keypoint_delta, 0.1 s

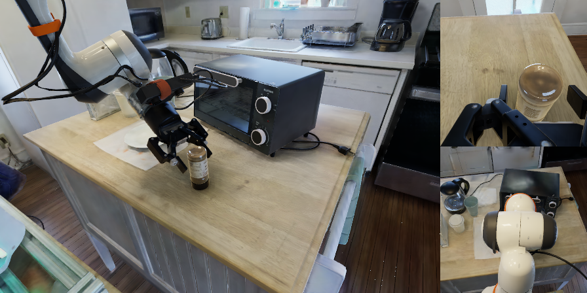R -67 325 451, 61 58 -55, -66 -2 -75, 75. Camera 395, -2 53 85, 100 4 0

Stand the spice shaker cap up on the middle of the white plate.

R499503502474498469528502532
